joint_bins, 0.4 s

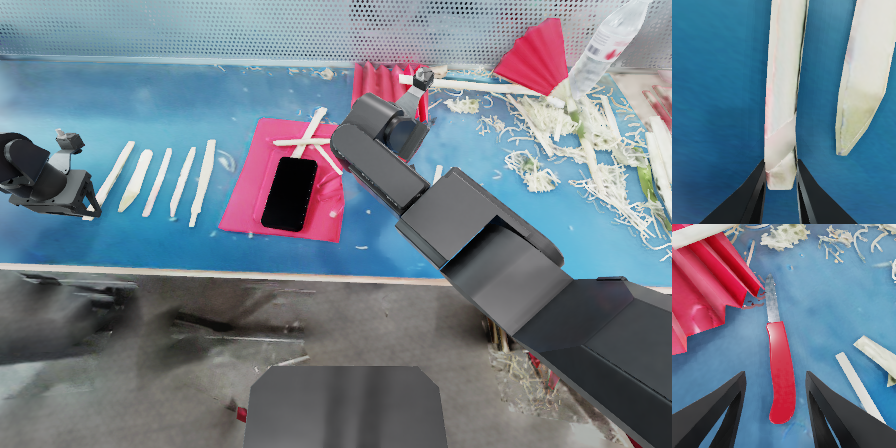R joints -40 -5 45 -60 0 -83 70, 667 -114 61, 52 -47 -71, -68 -74 0, 47. L joints 62 -67 -95 76 91 9 -53, 518 494 18, 8 1 -100, -1 -100 -1, 22. Torso joints 39. Base. Camera 219 25 495, 50 0 -87, 0 -100 0

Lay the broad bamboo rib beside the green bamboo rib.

129 127 127 128 128 128 128 123 128 128 128 127 129 128 128 0 128 128 128 128
